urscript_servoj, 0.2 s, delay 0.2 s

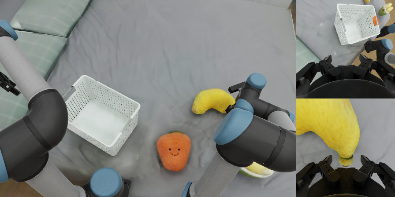R joints -194 -70 112 -132 -90 -52, 553 -246 61, 1 0 -100, 62 -78 0, 85. L joints -123 -72 67 -62 -105 90, 224 724 345, 0 -46 -89, -50 -77 40, 85. Camera -150 36 1180, 50 14 -86, 28 -96 0
servoj([-3.3846, -1.2248, 1.9569, -2.3073, -1.5714, -0.9080]) # right
rq_move(0) # right
servoj([-2.1529, -1.2590, 1.1775, -1.0828, -1.8261, 1.5656]) # left
rq_move(0) # left

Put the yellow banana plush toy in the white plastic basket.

servoj([-3.3852, -1.2180, 1.9658, -2.3195, -1.5714, -0.9075]) # right
